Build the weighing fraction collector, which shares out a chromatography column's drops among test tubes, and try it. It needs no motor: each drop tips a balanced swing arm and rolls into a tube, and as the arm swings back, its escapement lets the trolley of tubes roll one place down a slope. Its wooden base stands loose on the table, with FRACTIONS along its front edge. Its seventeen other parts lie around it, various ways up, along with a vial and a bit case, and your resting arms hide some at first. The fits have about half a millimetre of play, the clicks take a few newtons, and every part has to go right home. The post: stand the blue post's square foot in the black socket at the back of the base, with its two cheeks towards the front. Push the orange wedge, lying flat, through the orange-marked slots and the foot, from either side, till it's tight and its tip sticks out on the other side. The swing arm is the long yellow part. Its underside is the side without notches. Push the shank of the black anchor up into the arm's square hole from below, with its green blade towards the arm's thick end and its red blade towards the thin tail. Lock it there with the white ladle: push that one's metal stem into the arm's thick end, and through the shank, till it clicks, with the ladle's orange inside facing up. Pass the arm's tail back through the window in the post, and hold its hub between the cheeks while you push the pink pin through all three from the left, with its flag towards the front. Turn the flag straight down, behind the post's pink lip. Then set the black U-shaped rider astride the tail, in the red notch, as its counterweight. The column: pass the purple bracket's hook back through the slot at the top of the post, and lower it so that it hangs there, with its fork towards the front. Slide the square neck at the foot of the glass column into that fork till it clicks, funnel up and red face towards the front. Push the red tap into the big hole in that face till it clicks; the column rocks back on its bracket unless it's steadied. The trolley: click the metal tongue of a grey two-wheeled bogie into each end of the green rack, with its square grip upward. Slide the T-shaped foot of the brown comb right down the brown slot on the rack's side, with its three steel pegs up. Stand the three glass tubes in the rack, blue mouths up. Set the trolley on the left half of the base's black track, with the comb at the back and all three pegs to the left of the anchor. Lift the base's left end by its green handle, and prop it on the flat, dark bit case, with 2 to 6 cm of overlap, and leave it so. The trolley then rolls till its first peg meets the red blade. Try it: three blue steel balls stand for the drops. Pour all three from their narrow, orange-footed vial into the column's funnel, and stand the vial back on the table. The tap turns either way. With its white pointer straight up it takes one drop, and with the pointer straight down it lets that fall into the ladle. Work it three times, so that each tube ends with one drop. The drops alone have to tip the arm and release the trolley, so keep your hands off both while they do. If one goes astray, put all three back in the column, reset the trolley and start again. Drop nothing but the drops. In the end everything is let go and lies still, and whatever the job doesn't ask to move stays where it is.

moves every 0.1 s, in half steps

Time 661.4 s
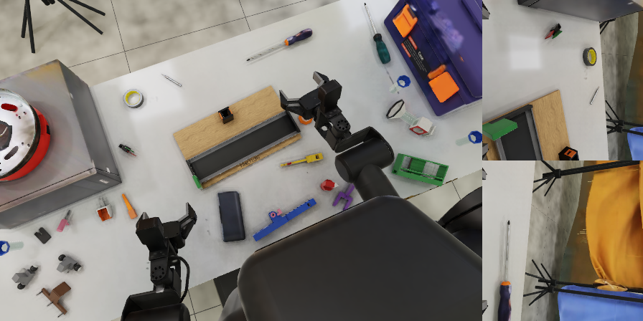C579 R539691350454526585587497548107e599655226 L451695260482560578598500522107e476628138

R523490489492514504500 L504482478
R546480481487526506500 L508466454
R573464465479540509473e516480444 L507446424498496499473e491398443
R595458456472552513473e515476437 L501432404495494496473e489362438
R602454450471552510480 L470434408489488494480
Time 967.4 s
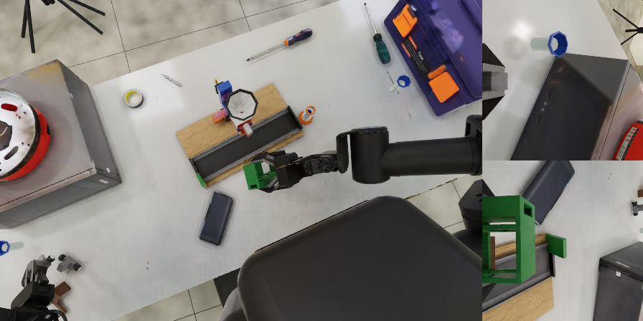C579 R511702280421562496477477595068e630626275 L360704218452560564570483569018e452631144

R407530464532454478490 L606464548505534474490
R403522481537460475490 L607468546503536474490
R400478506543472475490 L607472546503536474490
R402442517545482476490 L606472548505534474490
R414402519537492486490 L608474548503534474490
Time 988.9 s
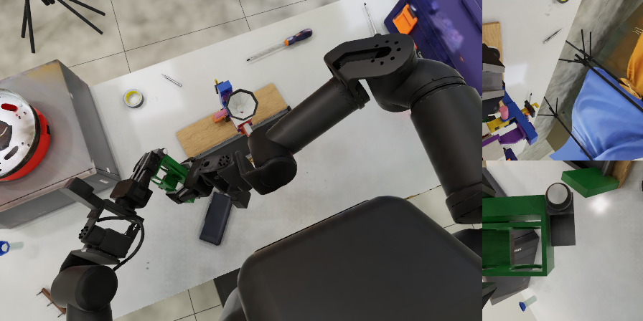C579 R457689275422563500472466410083e569612309 L446673288528535590576435501018e443639157

R552474498
R576454496499498497477
R598436494499498497476
R608428495497498497484e619456507
R605428492492500497500e624458494
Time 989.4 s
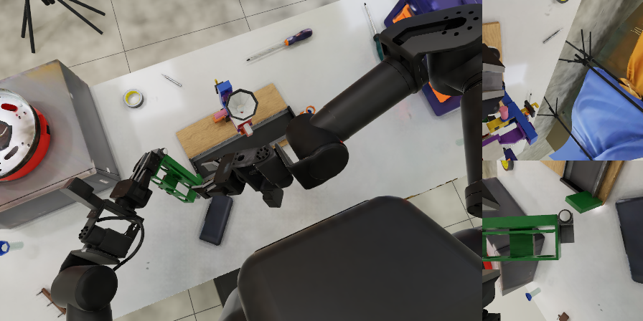C579 R478673274422563499472464411061e590603311 L446673288528534590576435501018e443639156

R601424492487504501500
R602424489482504502500
R588444481464510504500 L493494474500502504490
R569460474449514507500 L487486448500506506490
R529494472442518506500 L495500426494520521490
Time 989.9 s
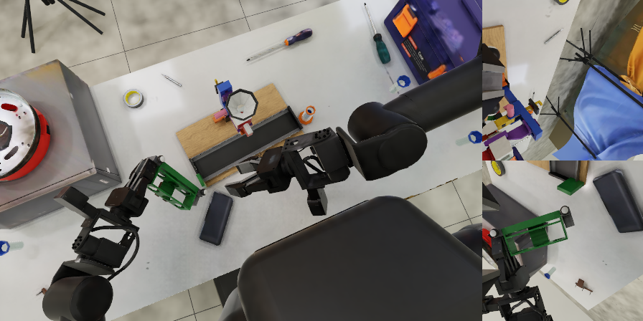C579 R497656271418555488468437430061e618596303 L444671281531536588579439497018e442634152

R498520471442520508500 L506514413491536535490
R486528474440520508500e503552486 L518528428491542541490
R487522476440520508500 L526538448490542543490
R485504488441522510500 L535538464489544541490
R488496491442524508500 L536540471489544541490
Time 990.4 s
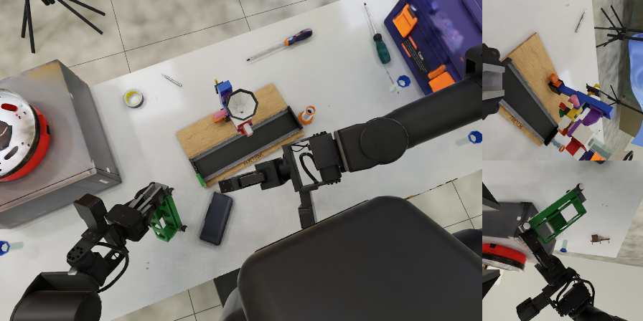C579 R492657268409537481467408480061e620604300 L450679267543556570590472468018e430619149

R489482502444526507500 L534536476487544540490
R492474505444528507500 L536532477485544539490
R497466514446530508500 L530520483484542543490
R503464514446530508500 L526512488482542542490
R515470523448532509500 L518500496482536536490
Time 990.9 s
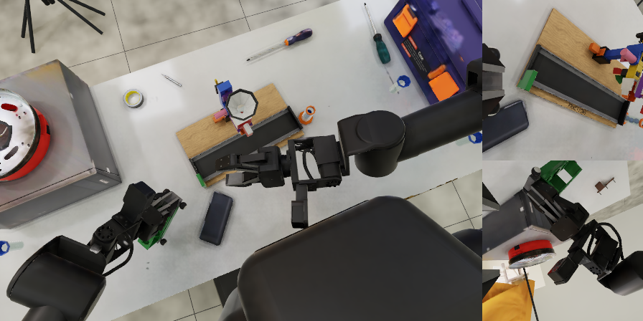C579 R491649274403522495478409536061e625607295 L457685262540581543578495437018e412609164

R526476527448534509500e539506463 L513494500485528531490
R542490537448536509500e549498454 L505488504488522527490e468498576
R553496541448536509500 L500486506489518524490
R573510550450538507500 L507478515488516521490
R586516557453540506500 L506476517487518523490
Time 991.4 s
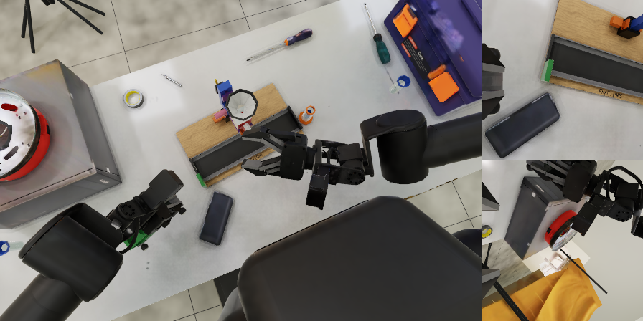C579 R504646287404517521505435576061e637604284 L459683261526594523565500424018e406613184

R598530557452542504500 L507478522488518521490
R607534556454542502500 L503488516487516523490
R612542548457542501500 L501500513489514519490
R616544543460542500500 L500508511490512516490
R618546533460540500500 L491544514488510521490
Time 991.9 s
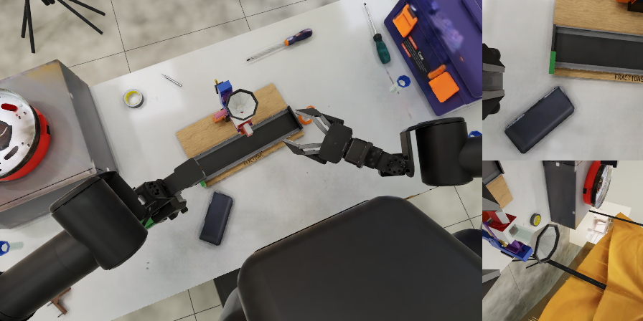C579 R531654302417528548539468586061e648591270 L461684263514599509554500416018e406616206

R619546531462538499500 L487572517486512527490e511484609
R619552529465538498500 L493602506486512520490
R617552530465538498500 L492616504490508516490
R600564541465536498500 L492614493492504510490
R584572556468534499500e495498513 L495606492496502505490
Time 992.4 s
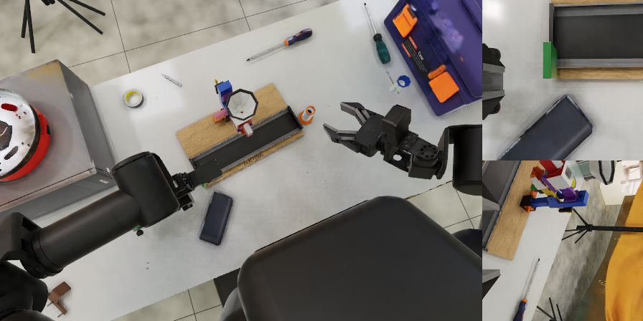C579 R560668314436547561567493574061e651583263 L461710266502600501548500412018e410619222

R537572563478524501500e486530538 L491580490
R496570563485514499500 L493556491
R476548547491508501500 L492528497
R475528533 L493510495e500492513
R486514516 L494502500e498490512
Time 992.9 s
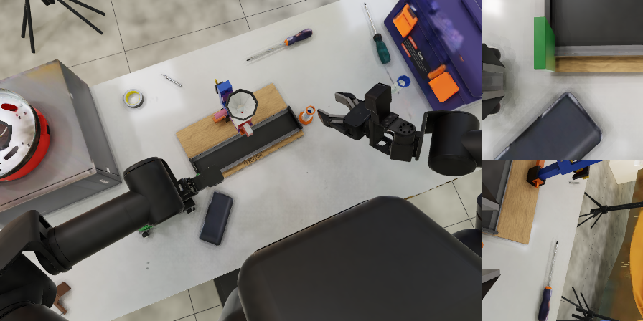C579 R559681326443553563574499568061e648592271 L461719264501600499548499412018e412621224

R496504505 L490500505
L492500504
L493500502
L493502502
L493502502
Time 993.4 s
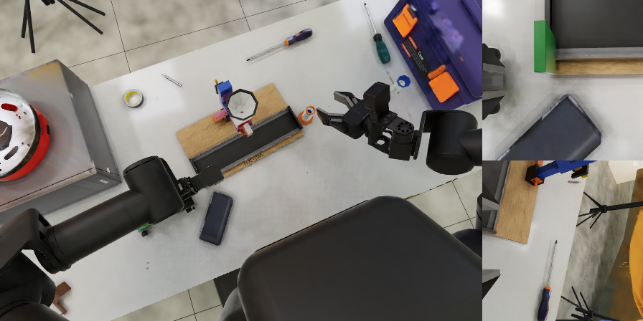C579 R559681327443553563574499567061e647593271 L461719264501600500547499412018e412621224

L493500502
L493500502
L493500502
L493500502
L493500502
L494500500
L496502500
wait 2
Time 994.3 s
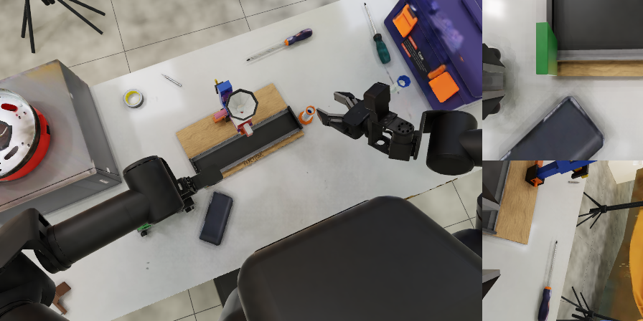C579 R559681327443553563574500567061e647593271 L460720265500600500548500412018e412621224

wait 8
L497504501497498501490
L497508503
L497510501496496500490
L497510501496496500490
L500508500
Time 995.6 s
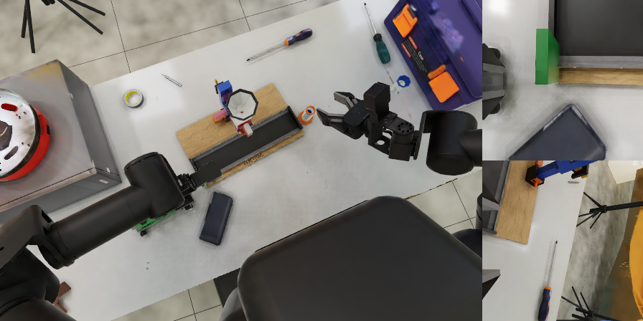C579 R559681327443553563574500567061e647593271 L459721266499600498550499413018e413621226

L503506497
L504506495
L503506497e498490510
L503504499e498490510
L500500500
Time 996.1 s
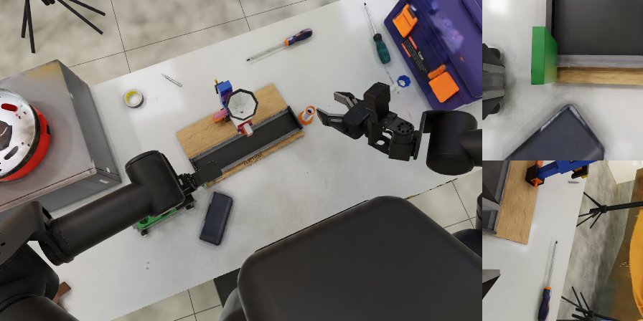C579 R559681327443553563574500567061e647593271 L460722266499600498550498413018e413621227

L500500500
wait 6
L501500498500500500517
L501500498500500500517
L500500500500500500515
hold
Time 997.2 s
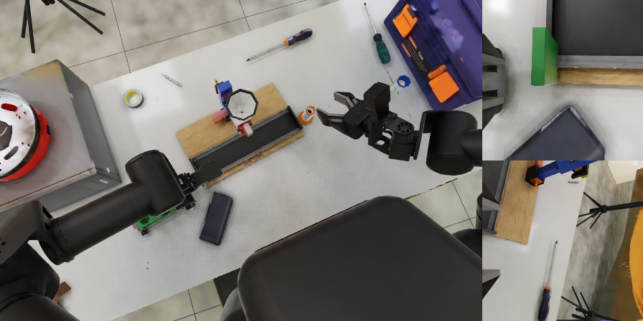C579 R559681327443553563574500567061e647593271 L459722266499600497550498413033e414621227

hold
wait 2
L502488501
L502474501
L500458504
L498448506
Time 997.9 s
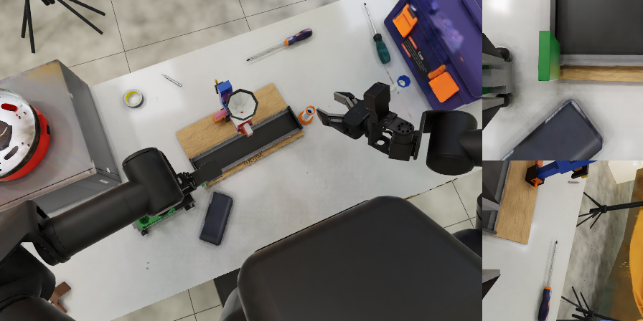C579 R559681327443553563574500567061e647593271 L460716265499600496550497413034e412618225

L493430502503498497500
L488418498507496494500
L454432475513486481514e440422403
L424452451517478470514e435402329
L398478429515474469510
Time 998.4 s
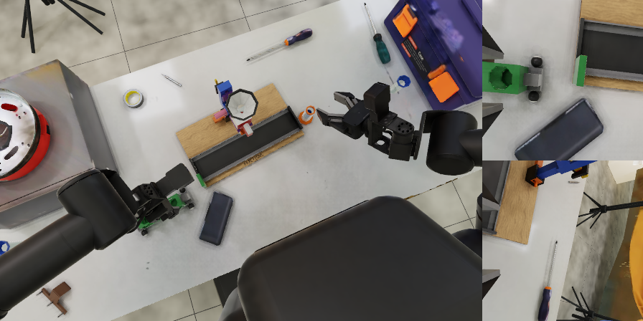C579 R559681327443553563574500567061e647593271 L449701259516598508558497419046e402602203

L407496423517474470500
L401502417513472475500
L396504413511472481500
L394502416510474489500
L396500413507476494500
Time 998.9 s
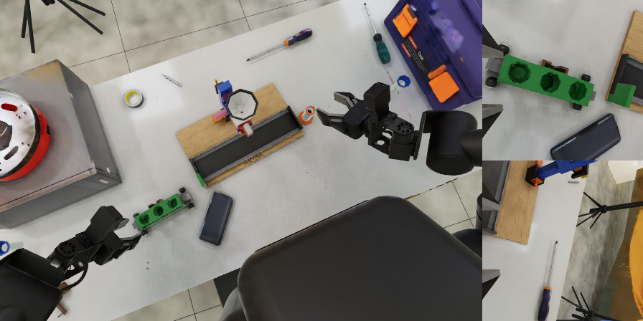C579 R559681327443553563574500567061e647593271 L427700242531592525573494432048e405587169

L397498415502480501500
L394498416497484508500e517458470
L397496420493488514500e513460483
L396496419489492519500
L397500420481496523500
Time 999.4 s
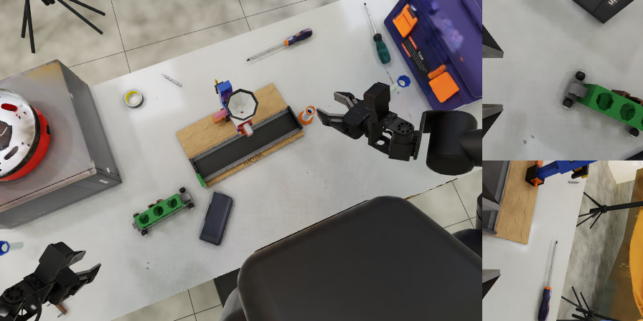C579 R559681327443553563574500567061e647593271 L400699222520594526581499441048e411578160

L397506420473500526500
L398510424469504527500
L398514424466506528500
L410516433465508525500e479504533
L419518436466508524500e478510537
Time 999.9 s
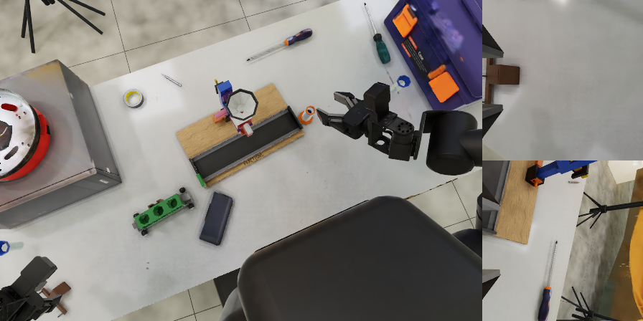C579 R559681327443553563574500567061e647593271 L372702200494600495578502437048e408578164

L441514453474506518500
L461510467481504512500
L482506485492502505500
L495502496
hold
